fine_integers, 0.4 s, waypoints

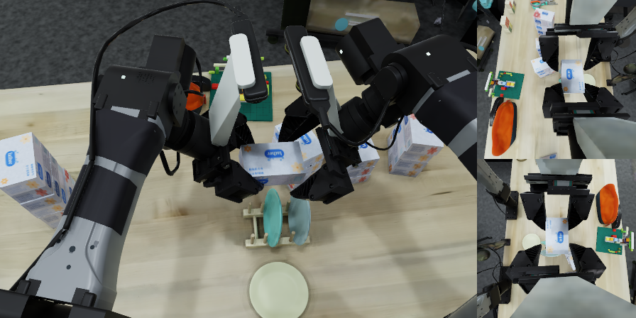R 297 -21 231, -5 65 -76, 100 5 -2, 85. L 301 30 239, -1 -68 -73, -100 -1 3, 57. Camera 19 90 768, 49 -5 -87, -11 -99 0
29744,-2135,23138,-17549,-18366,-6300,8464,30123,3042,23918,17961,-17548,6796,5683

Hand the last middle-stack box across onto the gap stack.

30022,-1803,22891,-17907,-18338,-6234,6901,30122,3043,23915,18022,-17607,6853,4179
